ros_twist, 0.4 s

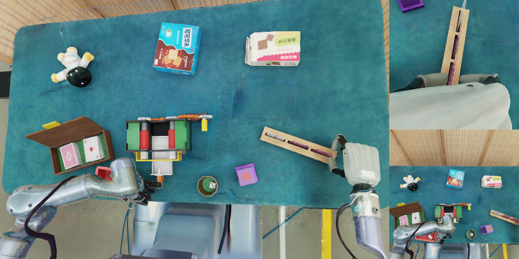R 353 -497 99, 21 48 -85, 97 -19 14, 17, tips -4 98 109, -20 124 138, -25 92 89, -46 87 89, -60 89 72. L 235 32 36, 27 -64 -72, -11 72 -68, 0, tips 19 96 101, 46 113 126, 43 85 81, 56 87 66, 71 88 55. Camera 342 -253 906, 10 19 -98, 1 -98 -19

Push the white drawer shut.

right_twist: {linear: {x: 0.000, y: 0.000, z: 0.000}, angular: {x: 0.00, y: 0.00, z: 0.00}}
right_gripper: {position: 0.015}
right_thumb: {thumb_x: 0.000, thumb_y: 0.000, thumb_z: 0.000}
right_index: {index_x: 0.000, index_y: 0.000, index_z: 0.000}
right_middle: {middle_x: 0.000, middle_y: 0.000, middle_z: 0.000}
right_ring: {ring_x: 0.000, ring_y: 0.000, ring_z: 0.000}
right_little: {little_x: 0.000, little_y: 0.000, little_z: 0.000}
left_twist: {linear: {x: 0.056, y: -0.001, z: 0.001}, angular: {x: 0.00, y: 0.00, z: 0.00}}
left_gripper: {position: 0.000}
left_thumb: {thumb_x: 0.000, thumb_y: 0.000, thumb_z: 0.000}
left_index: {index_x: 0.000, index_y: 0.000, index_z: 0.000}
left_middle: {middle_x: 0.000, middle_y: 0.000, middle_z: 0.000}
left_ring: {ring_x: 0.000, ring_y: 0.000, ring_z: 0.000}
left_little: {little_x: 0.000, little_y: 0.000, little_z: 0.000}
